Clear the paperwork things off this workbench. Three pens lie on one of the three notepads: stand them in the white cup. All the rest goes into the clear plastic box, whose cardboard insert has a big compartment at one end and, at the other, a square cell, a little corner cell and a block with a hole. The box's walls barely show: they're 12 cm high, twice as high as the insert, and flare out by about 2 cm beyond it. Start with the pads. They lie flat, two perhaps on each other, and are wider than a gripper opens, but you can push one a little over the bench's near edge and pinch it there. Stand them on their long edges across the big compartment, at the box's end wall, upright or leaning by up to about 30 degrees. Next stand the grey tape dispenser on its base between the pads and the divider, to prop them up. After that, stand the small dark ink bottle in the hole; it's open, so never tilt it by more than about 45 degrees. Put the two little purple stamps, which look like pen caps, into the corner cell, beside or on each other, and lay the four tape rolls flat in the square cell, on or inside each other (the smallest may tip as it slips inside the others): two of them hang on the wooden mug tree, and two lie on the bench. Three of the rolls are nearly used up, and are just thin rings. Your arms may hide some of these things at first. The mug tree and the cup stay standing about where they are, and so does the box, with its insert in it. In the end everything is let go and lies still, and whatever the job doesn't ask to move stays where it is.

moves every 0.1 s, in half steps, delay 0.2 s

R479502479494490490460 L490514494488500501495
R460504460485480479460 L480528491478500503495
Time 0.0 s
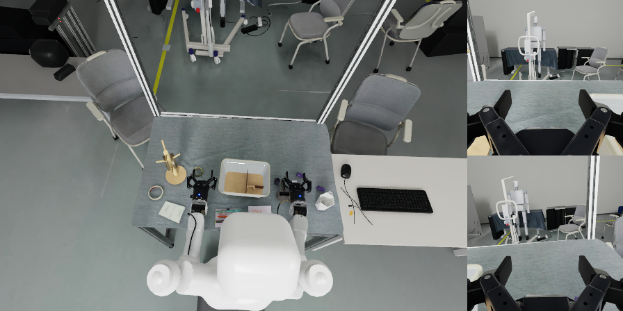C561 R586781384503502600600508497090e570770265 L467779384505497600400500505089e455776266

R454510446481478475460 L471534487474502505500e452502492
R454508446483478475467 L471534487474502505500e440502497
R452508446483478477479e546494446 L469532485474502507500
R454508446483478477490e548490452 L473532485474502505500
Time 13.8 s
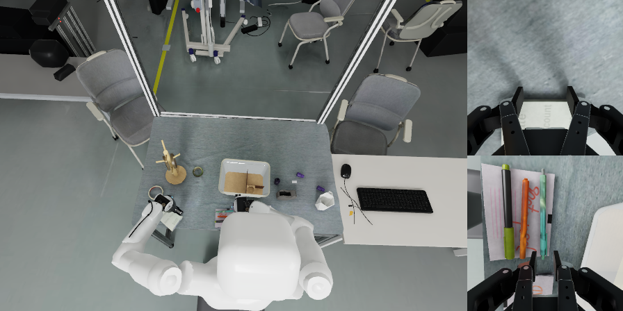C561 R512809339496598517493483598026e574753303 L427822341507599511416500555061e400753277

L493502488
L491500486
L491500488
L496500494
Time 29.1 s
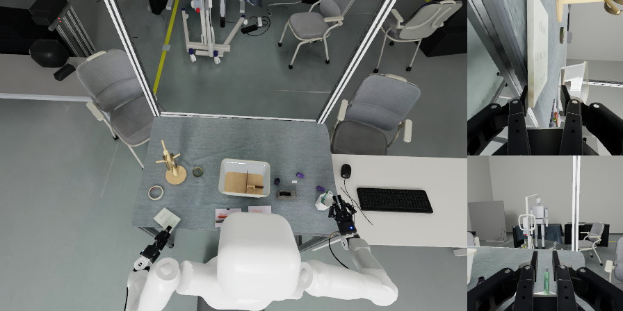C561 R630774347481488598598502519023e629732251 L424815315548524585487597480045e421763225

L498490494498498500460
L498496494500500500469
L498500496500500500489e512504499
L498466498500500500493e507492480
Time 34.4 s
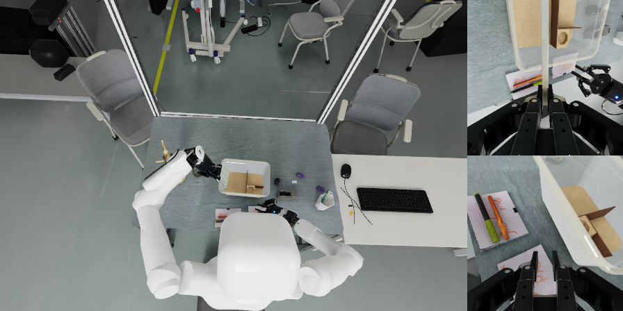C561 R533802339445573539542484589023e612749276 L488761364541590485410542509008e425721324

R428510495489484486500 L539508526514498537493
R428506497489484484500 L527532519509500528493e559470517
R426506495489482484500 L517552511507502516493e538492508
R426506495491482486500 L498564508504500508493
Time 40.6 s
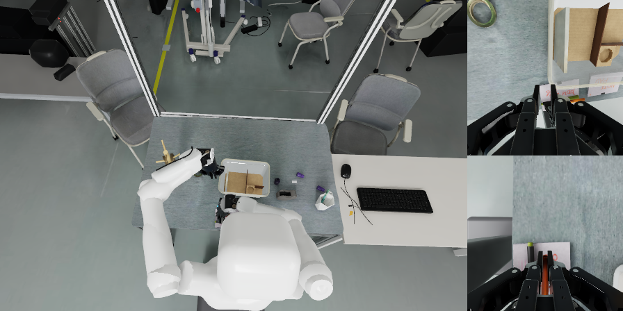C561 R486808331473596499501502600009e561748310 L481771369515599493402516510017e428713327

hold
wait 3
R526492507506506506491
R555484514511512514491
R571484515513516515491
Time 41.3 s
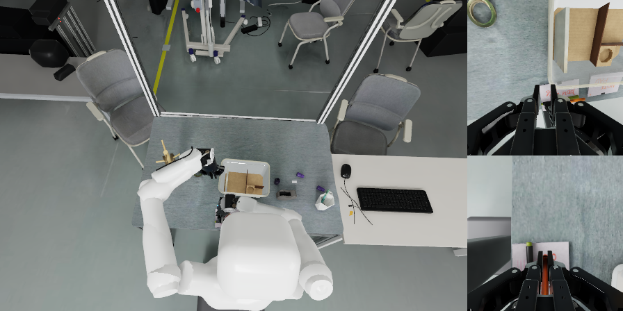C561 R487807332471596501502499600009e566748309 L481771369515599493402516510017e428713327

R571484513513518515491
R568484509513518515491
R570484509513516515491
R570482509513516515491
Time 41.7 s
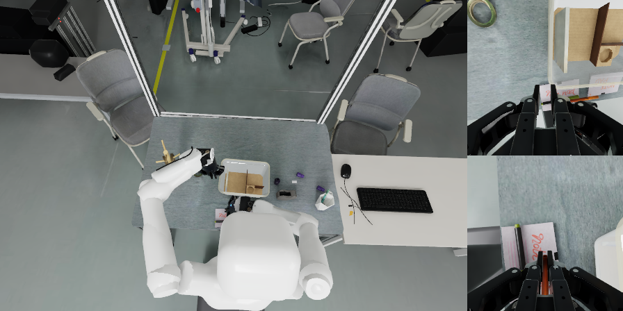C561 R500803336461591515515491598009e582749304 L481771369515599493402516510017e428713327

R571482511513518515491
R570482509513518515491 Le496488500
R570480507513518513491 Le496488500
R570480507513518513491 L496498502
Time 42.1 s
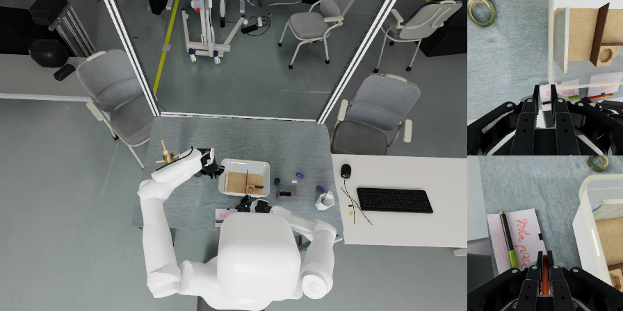C561 R515798339453583530530483594009e600748295 L481771369515599493402516510017e428713327

R568480507513516513491
R570480505511516514491
R570480505513518513491e551486438
R570480505513518513491e547486436
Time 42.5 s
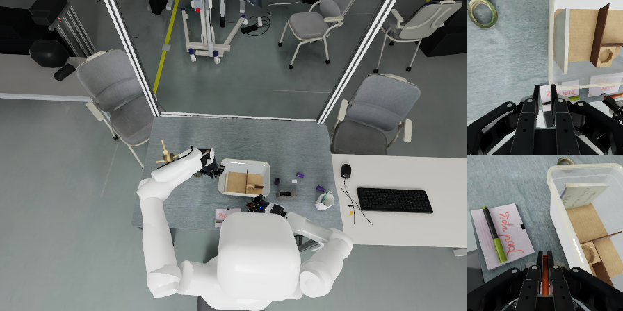C561 R529792342449574544543478587009e612745284 L481771369515599493402516510017e428712327

R568482501511518514491
R570480503513518513491
R568478503513516511491
R570480503513516511491
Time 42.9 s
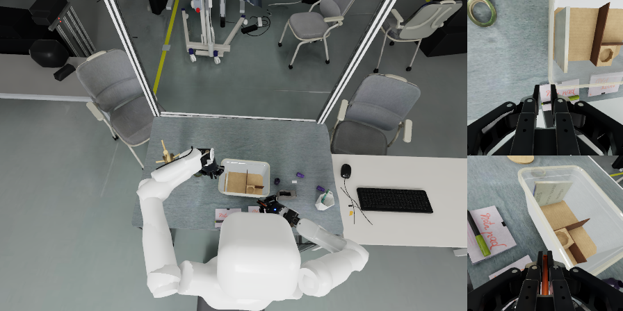C561 R540788344448564556555475580009e620741275 L481771369515599493402516510017e428712327

R568478503513518513491
R568480501511518512491
R566478501513516511491
R568478503513516513491
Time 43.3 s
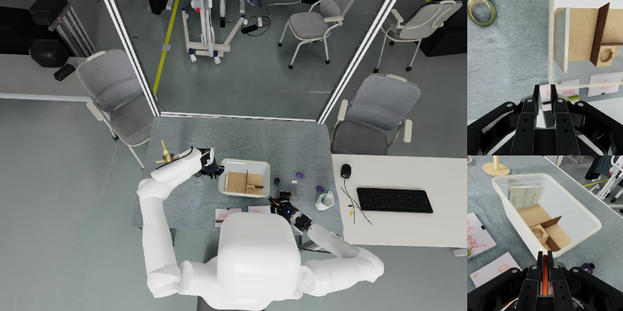C561 R554783345450553568567473570009e627734266 L481771369515599493402516510017e428712327

R568480501511518512491 Le498488500
R570480503511518512491 Le498488500
R568480501513516511491
R570480503513518511491
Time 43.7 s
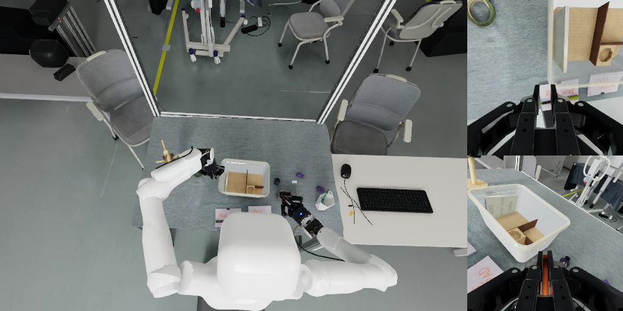C561 R567776347454540579577475558009e631728260 L481771369515599493402516510017e428711328

R568480503513518511491e509482470
R568480503513516511491e507484472
R568482499511516512491
R566482501511518512491
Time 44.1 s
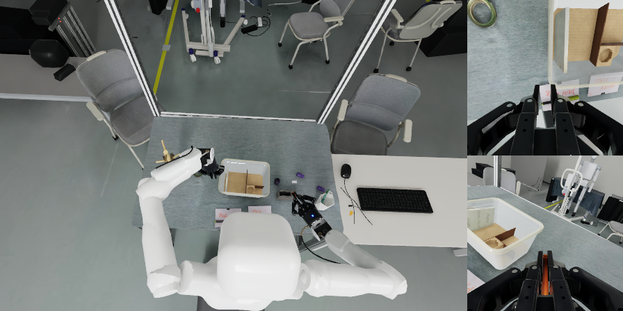C561 R580771349461527588586477546009e633723255 L481771369515599493402516510017e428710328

R566480503513518511491
R566478501513516513491
R568478501513516513491
R568480501513516511492
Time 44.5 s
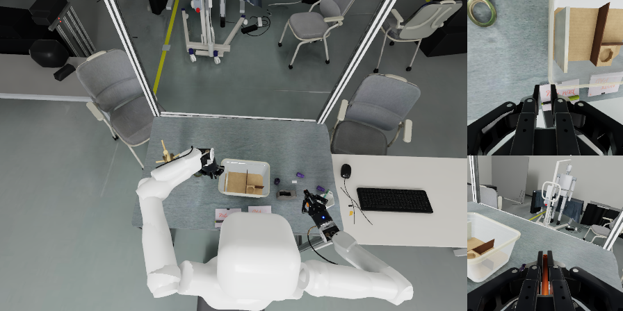C561 R596765350471513595594483531009e634720251 L481771369515599493402516510017e428710328

R566480503513518511491
R566478503515518513491
R566478503515516513492
R566480501513516513491 L486492497500500500540
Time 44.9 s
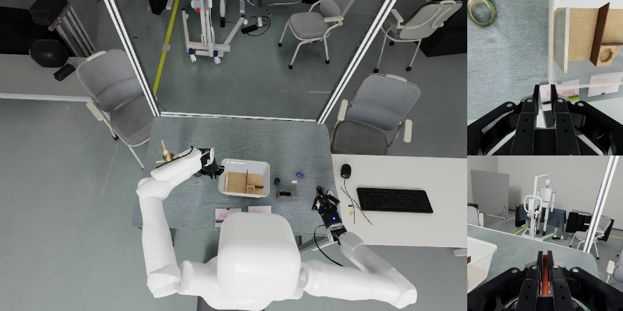C561 R608760352481502598598488519009e635719249 L481771369515599493402516510017e427710327

R566478501515518513491 L472484493500500500540
R564478501515518513491e491518486 L464480492500498500540
R564480503515516515491 L464480492500500500540
R568480501515518515491 L464480490498500500529
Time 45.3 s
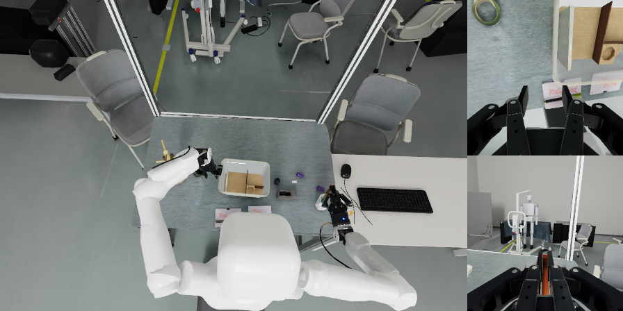C561 R621754353494490599600497506009e634720248 L476769368515599493402516510060e424709326

R568478501515518515491 L464480492500500500515
R546510500513514511492 L464480492
R528544499508510508491 L464478490e467476485
R506566498504504504491 L470480491e473476487
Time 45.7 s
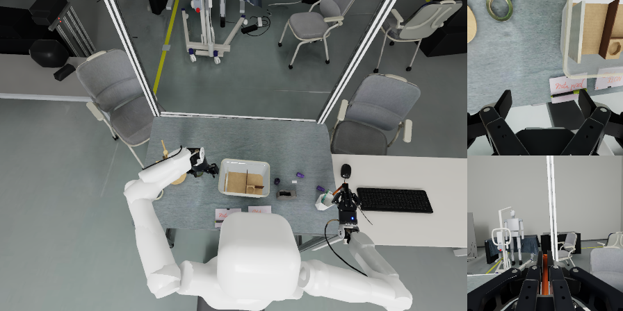C561 R634751353507479598600506494009e632725247 L469765366515599493402516510088e417706324

R496570498 L472484493
R490570498 L476488493
R490570498 L476488493
R490572498 L476486491
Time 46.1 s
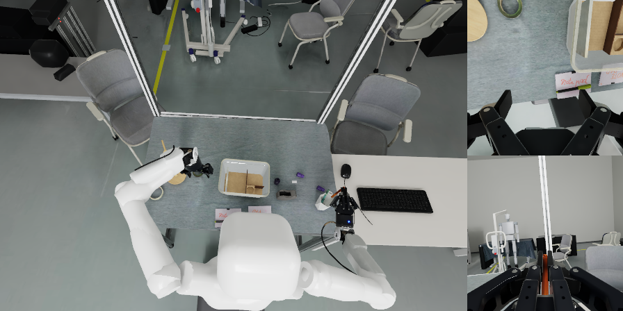C561 R635765353509478597599508493009e626736249 L463762364515599493402516510088e412703321

R490572498 L476486491
R490566500 L472484491
R490564500e457548520 L467482489
R490550500e463540516 L465480488
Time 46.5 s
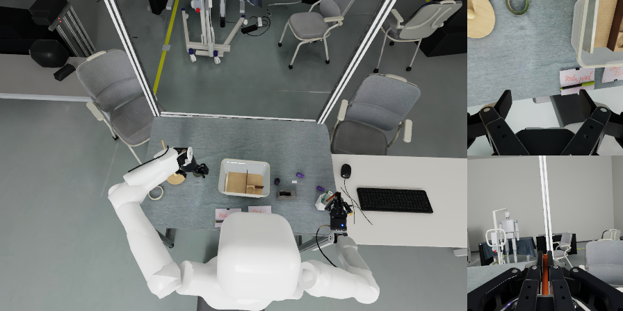C561 R633781352509478597599508493009e619746253 L458758363515599493402516510088e407700318

R494538498 L463480488
R496516500500500502515 L478488493
R494506502500500502515 L492496498
R496500502500498500512 Le500490500
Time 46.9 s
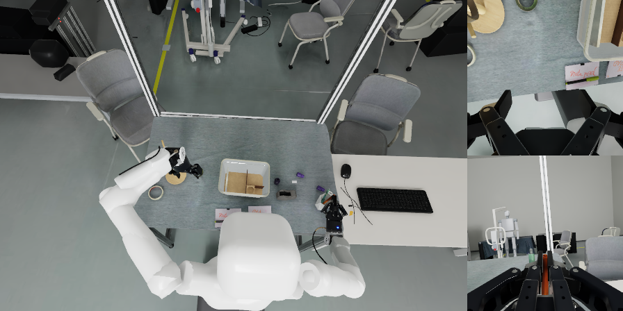C561 R633787352509478597599508492010e614751256 L452755361515599493402516510088e404699315

hold
hold
hold
hold
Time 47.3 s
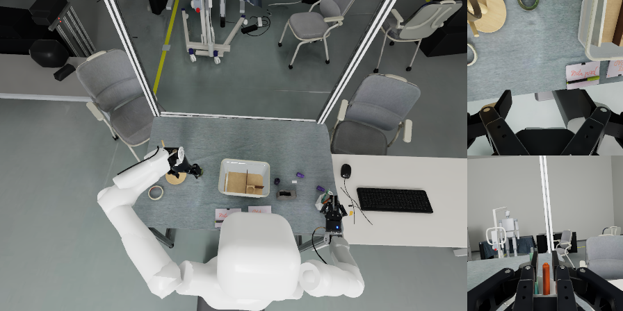C561 R632787352509478597599509493022e614751256 L452755361515599493402516510088e403697315

R497484486
R497470474
R501472468
R501486480
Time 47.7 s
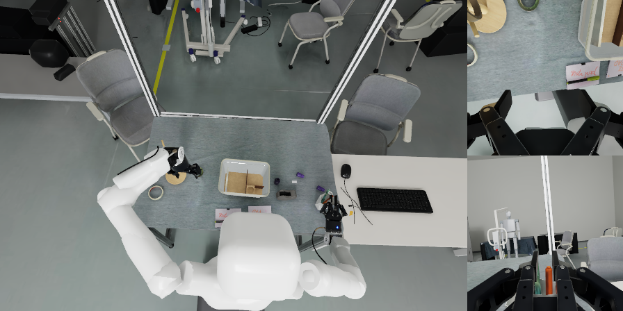C561 R632783350508477597599508493022e616749253 L452755361515599493402516510088e403697315

R501490484
R501486486e501496474
R501486484e501496472
R499490484
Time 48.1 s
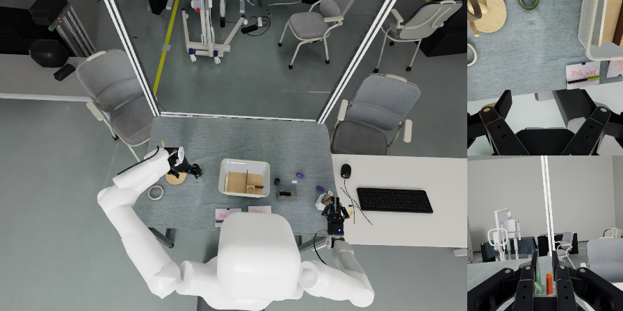C561 R632780347508478597599508494022e618746248 L452755361515599493402516510088e403697315

R499492488 Le500488500
R502490490 Le500486500
R501490488
R502492490
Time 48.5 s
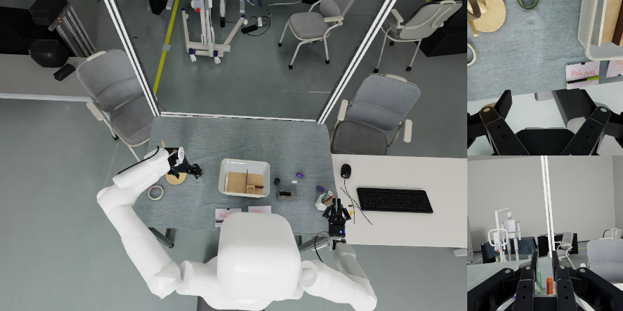C561 R631777345508478597599508493022e619745244 L452755361515599493402516510088e403697315

R502496494
hold
hold
hold
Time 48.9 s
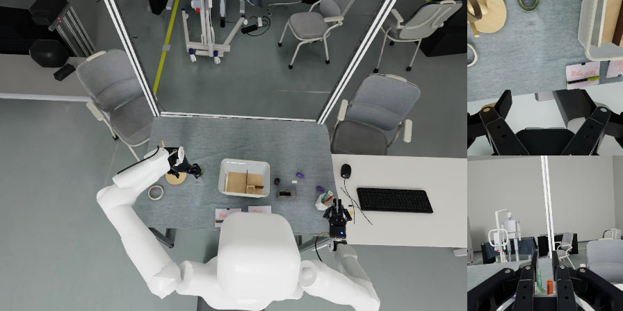C561 R631776344508478597599508494022e620744243 L452755361515599493402516510088e403696315

hold
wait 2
R472510501492492494506
R442518503485480487506
R428524501481474485500
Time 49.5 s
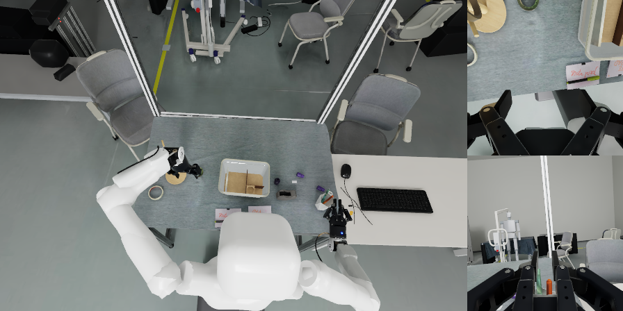C561 R628777344504481598600505497025e620742243 L452755361515599493402516510088e403696315

R430524501481476485500
R428522501483476485500
R428522499483474485500
R428520499483474485500
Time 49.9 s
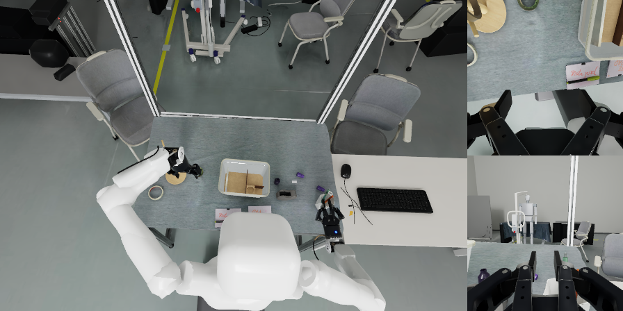C561 R613783344485495599599495515027e623739243 L452755361515599493402516510088e403696315

R428518501483474485500
R428516501485474485500
R430516501485474485500
R430516499485474487500
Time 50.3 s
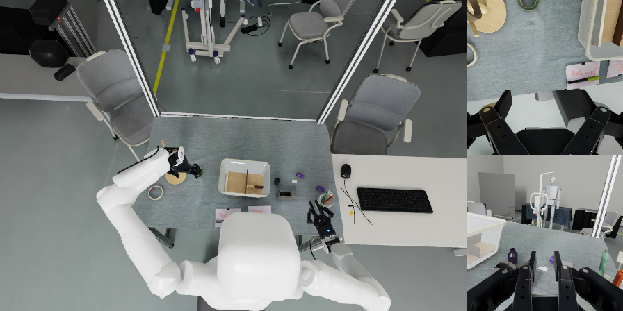C561 R600787343470508595594488531027e625737245 L452755361515599493402516510088e403696315

R428516499485474487500e501500512
R428516497485472487500e499504514
R430514499487474487500
R428516497487474487500
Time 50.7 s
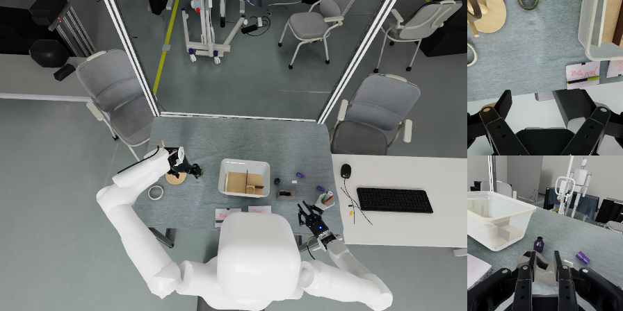C561 R585792342452525584584483552027e626736248 L452755361515599493402516510088e403696315

R428514497487474487500
R428514495487474487500
R428512495487474487500
R426514495487474487500
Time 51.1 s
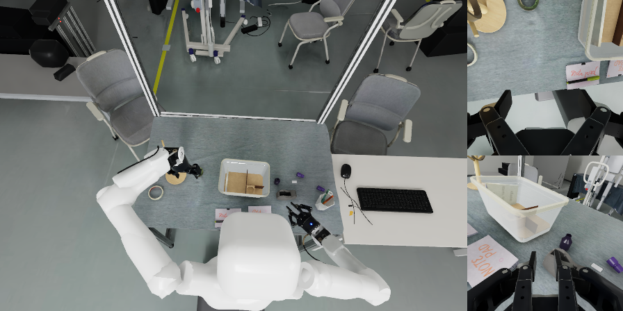C561 R571796340442539571571481568027e625738253 L452755361515599493402516510088e403696315

R426512495489472488500
R426512493489472488500
R428512495489474486500
R426510493489474486500
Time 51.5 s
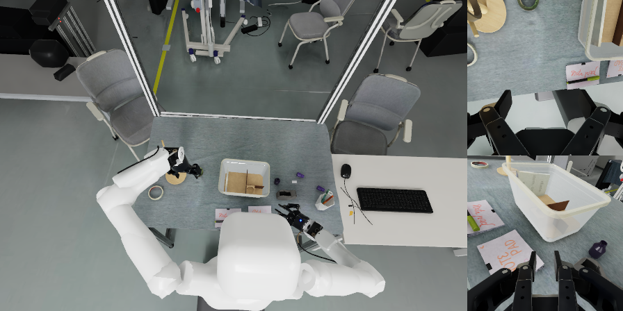C561 R558799338435550557557482581027e624740259 L452755361515599493402516510088e403696315

R426510491489474486500
R426510491489474486500
R425508489489474486500
R425506489489474486500
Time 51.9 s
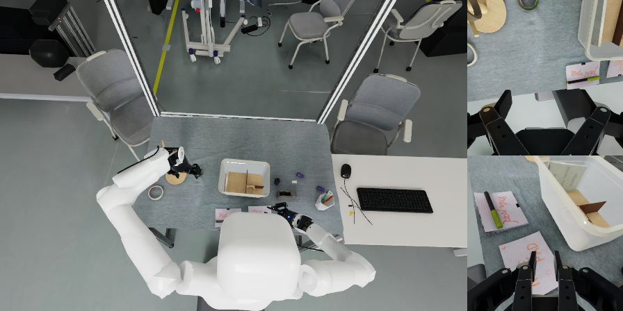C561 R543803335433564537537486592027e618745268 L452755361515599493402516510088e403696315

R425506487489472486500
R425506487489472486500
R427508487489474486500
R454502494496486492500
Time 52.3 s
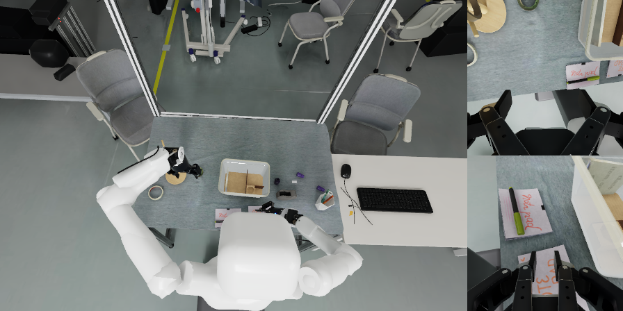C561 R531805331435573520520491598027e612749276 L452755361515599493402516510088e403696315

R460500494496486494500
R457506488494484490500e476494551
R452502490494484490500e473490557
R476500499498490494500
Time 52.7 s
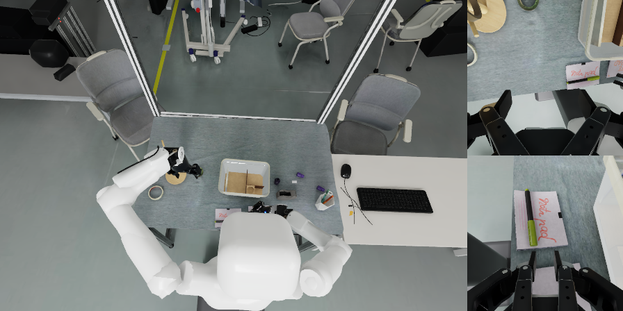C561 R522807328438578508508496600027e606751284 L452755361515599493402516510088e403696315

R480498499500492496500
R480502493498492494500
R476500493496490494500e484488535
R480502495498492496500e488484537
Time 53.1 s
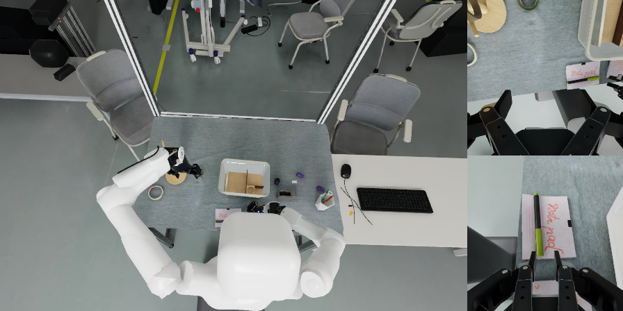C561 R516807326442581501501499600027e602749291 L452755361515599493402516510088e403696315

R484500503500494496500
R484500497498494496500
R486500497498494496500
R486502497498494496500
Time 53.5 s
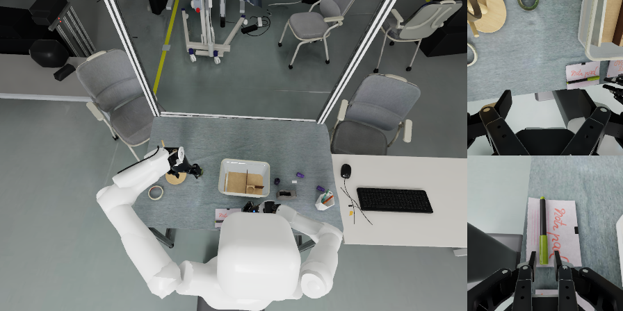C561 R513807326444583498497501600027e600748296 L452755361515599493402516510088e403696315

R490502498e493486522
R494500500e499486518
R500498504
hold
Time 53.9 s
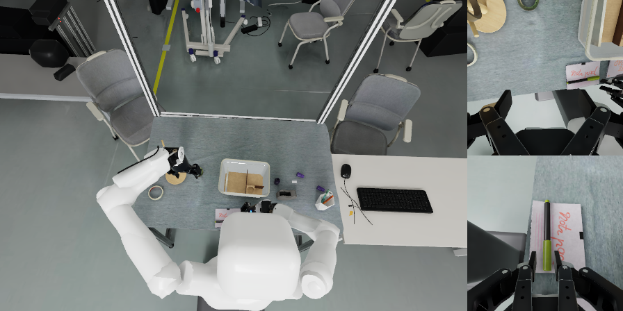C561 R512807325445583496495502600027e598747298 L452755361515599493402516510088e403696315

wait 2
R496522502
R490544502
R488550497
R488544495
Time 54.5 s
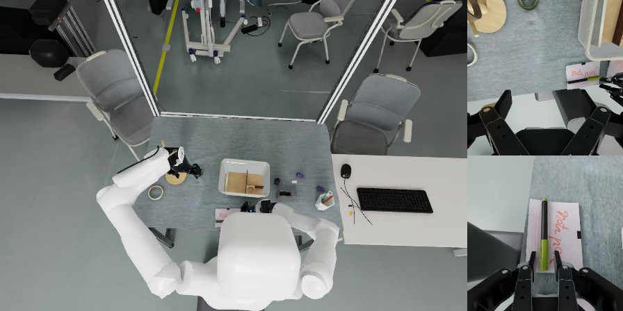C561 R511811326445584497495501600027e597748299 L452755361515599493402516510088e403696315

R492530494e486500509
R494520494e493494512
R498508502502498500472
R498502502500500500472
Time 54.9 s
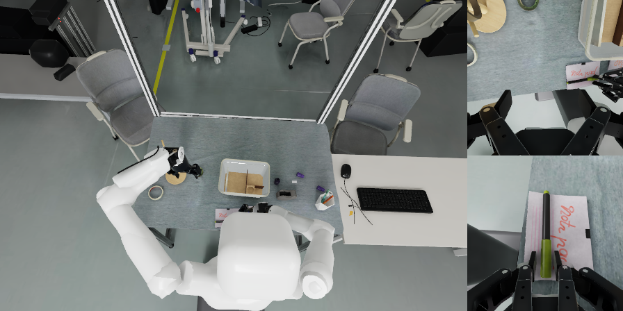C561 R510818325445584496495502600027e594749299 L452755361515599493402516510088e403696315

R498500502500500500484
R498500502500500500492
R500500502500500500492
R500500500500500500492
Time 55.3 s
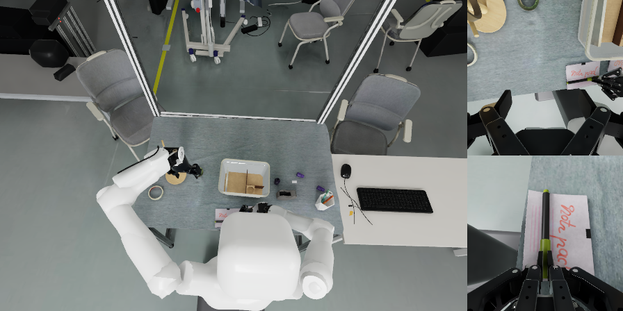C561 R510818325445583496495502600009e594748300 L452755361515599493402516510088e403696315

R500478500
R500454500
R500442504
R500442504
R500466504
R500488504
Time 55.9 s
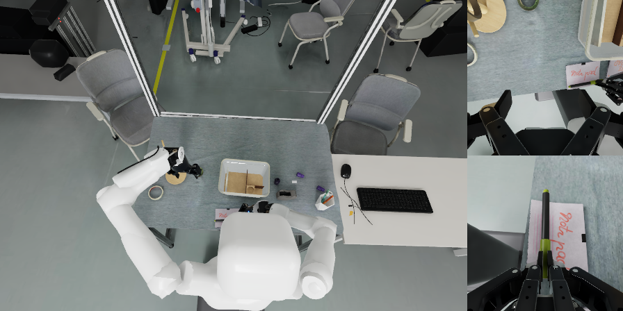C561 R509808325445584495495502600009e596746301 L452755361515599493402516510088e404696315

hold
hold
R528490507500494492492
R555482512497488484492
R569476517499486480492
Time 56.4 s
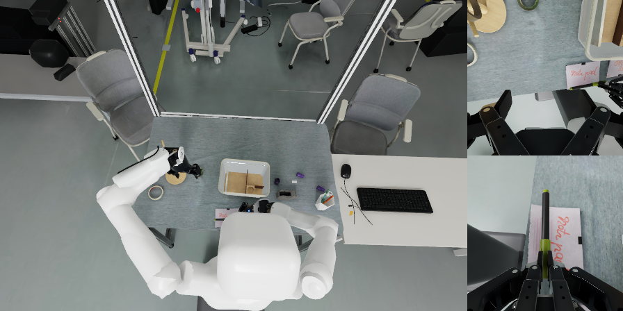C561 R513806326448585493492503600009e598743303 L452755361515599493402516510088e404696315

R569476517501486478492
R567476517501488478492
R565476515501490478492e521440529
R567476515501490478492e521436529
